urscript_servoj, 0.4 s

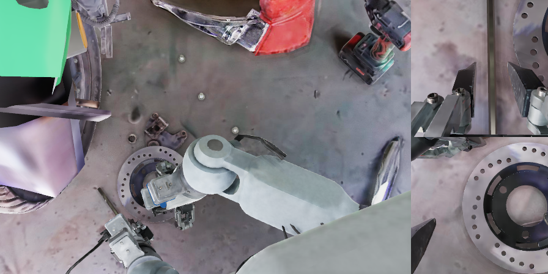R joints -61 84 -16 89 -54 -37 -65, 256 109 72, 1 35 -94, 100 3 2, 101. L joints 93 -69 -4 -97 -44 14 -41, 245 217 20, 50 16 -85, 29 -96 -1, 29. Camera 117 67 1201, 21 -8 -97, -35 -94 0
servoj([-1.0676, 1.4656, -0.2742, 1.5453, -0.9418, -0.6481, -1.1289]) # right
rq_move(0) # right
servoj([1.6219, -1.1982, -0.0785, -1.6951, -0.7629, 0.2421, -0.7236]) # left
rq_move(181) # left

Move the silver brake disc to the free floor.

servoj([1.7805, -1.0053, -0.1173, -1.8942, -0.7343, 0.1986, -0.6251]) # left
rq_move(2) # left
